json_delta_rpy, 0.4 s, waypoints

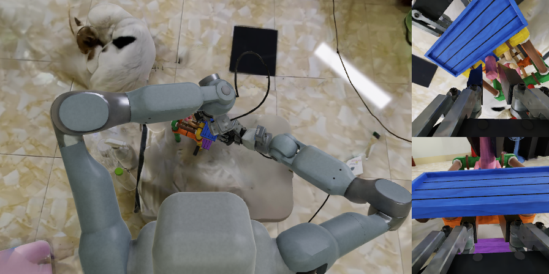R 472 -12 142, 39 88 -25, 91 -41 0, 25. L 473 -8 212, 24 11 -97, -44 90 -1, 20. Camera -4 -2 1285, 35 -1 -94, -1 -100 0

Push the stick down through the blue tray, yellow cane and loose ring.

{"right": {"position": {"x": -12.8, "y": -30.0, "z": 7.7}, "grip": 0.24}, "left": {"position": {"x": -8.2, "y": -2.6, "z": 30.8}, "rotation": {"roll": -0.1, "pitch": 0.0, "yaw": 0.0}}}
